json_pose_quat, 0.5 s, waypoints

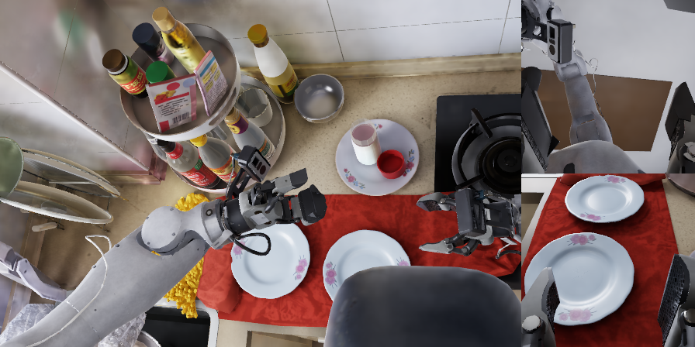R 352 1 172, -7 98 -18, 100 7 -2, 72. L 366 163 334, 33 -94 8, 17 15 97, 76. Camera 117 -10 1131, 31 30 -90, 10 -96 -28
{"right": {"position": [0.352, 0.001, 0.172], "rotation": [0.474, -0.528, -0.558, -0.431], "gripper": 0.072}, "left": {"position": [0.366, 0.163, 0.334], "rotation": [0.734, 0.651, 0.186, 0.047], "gripper": 0.076}}

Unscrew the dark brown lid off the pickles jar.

{"right": {"position": [0.338, -0.002, 0.179], "rotation": [0.496, -0.497, -0.561, -0.438], "gripper": 0.077}, "left": {"rotation": [0.734, 0.652, 0.185, 0.047], "gripper": 0.075}}
